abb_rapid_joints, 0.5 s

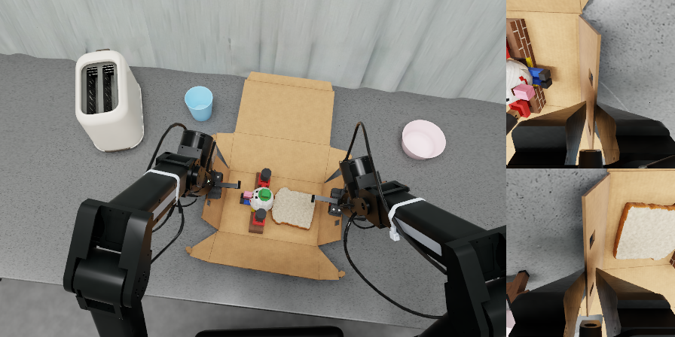R joints 15 101 51 -20 1 25, 335 -167 89, 28 6 -96, 17 98 11, 11. L joints -14 113 67 -27 6 -7, 383 141 88, 22 -16 -96, 15 98 -13, 10. Camera 60 52 956, 40 -2 -92, -2 -100 1
T_ROB_R: MoveAbsJ [14.7,101.4,50.7,-20.2,1.3,25.2], vmax, fine, tool0;
T_ROB_R: g_MoveTo 11.3;
T_ROB_L: MoveAbsJ [-14.3,112.6,66.9,-27.1,5.6,-7.0], vmax, fine, tool0;
T_ROB_L: g_MoveTo 9.5;

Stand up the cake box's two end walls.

T_ROB_R: MoveAbsJ [23.7,106.3,59.3,-28.5,10.1,32.5], vmax, fine, tool0;
T_ROB_R: g_MoveTo 0.0;
T_ROB_L: MoveAbsJ [-23.0,113.3,70.2,-30.8,-4.6,-13.1], vmax, fine, tool0;
T_ROB_L: g_MoveTo 0.0;
